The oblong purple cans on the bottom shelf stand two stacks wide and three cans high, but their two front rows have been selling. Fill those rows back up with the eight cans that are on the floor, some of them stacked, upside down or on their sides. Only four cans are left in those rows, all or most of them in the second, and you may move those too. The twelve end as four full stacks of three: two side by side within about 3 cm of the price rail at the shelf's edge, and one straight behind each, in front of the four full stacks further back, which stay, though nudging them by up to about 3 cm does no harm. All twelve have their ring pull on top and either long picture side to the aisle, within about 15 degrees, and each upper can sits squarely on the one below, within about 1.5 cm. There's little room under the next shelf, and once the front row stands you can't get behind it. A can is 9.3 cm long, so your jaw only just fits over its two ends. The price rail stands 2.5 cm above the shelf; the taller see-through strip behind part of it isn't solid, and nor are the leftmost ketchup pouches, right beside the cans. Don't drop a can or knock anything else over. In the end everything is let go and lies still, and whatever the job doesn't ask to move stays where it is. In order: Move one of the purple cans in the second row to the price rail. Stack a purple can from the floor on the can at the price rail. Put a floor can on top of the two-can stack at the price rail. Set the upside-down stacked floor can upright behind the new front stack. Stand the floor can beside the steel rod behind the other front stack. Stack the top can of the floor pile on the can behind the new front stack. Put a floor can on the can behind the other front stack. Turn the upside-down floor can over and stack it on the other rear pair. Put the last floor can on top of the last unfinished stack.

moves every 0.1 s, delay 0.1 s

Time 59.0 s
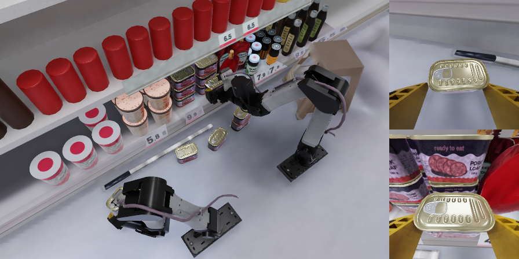C559 R521715434444535575580498560092 L424757321434553552563503577093

R503541499496499494490 L490504508
R505544496496499494490 L490503509
R506544495495499493490 L492504509501498499500
R508544493495499493490 L492502509
R509541493495499493490 L492501508
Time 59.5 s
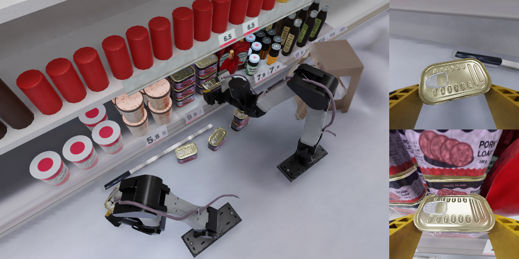C559 R519720436444534575580498561092 L421759324434554552563502578093

R505530496496499495490 L497501506
R501521498497499496490 L503502505501499498500
R501519498497500497490 L505502504
R501520498497500496490 L505502504
R501520498497500496490 L505502505501499498475
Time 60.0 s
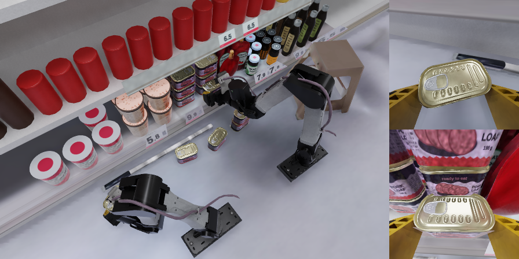C559 R519722436443534575579498561092 L419759324433553551562503578093

R501520498497500497490 L504502505500499498475
R502521497497500496514 L503499505501499498476
R504522496497500496500 L502497504501500499476
R504519496497500496500 L499485503501500501476
R504518496497499496500 L497473504501500502490
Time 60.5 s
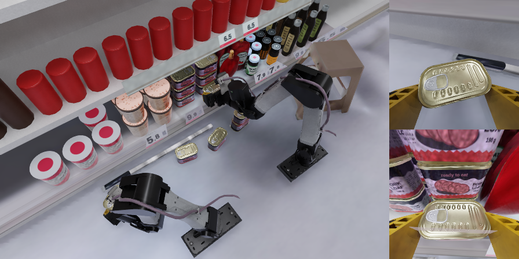C559 R519723436443534575579498561093 L419759325433554551561503579092

R507522494496499495500 L505464510501502504490
R509523492496499494500 L512456517501503507490
R510524491495499494500 L519457524501504509490
R512525489495499494500 L524462526500504508490
R513525488495499494500 L526467525500503507490
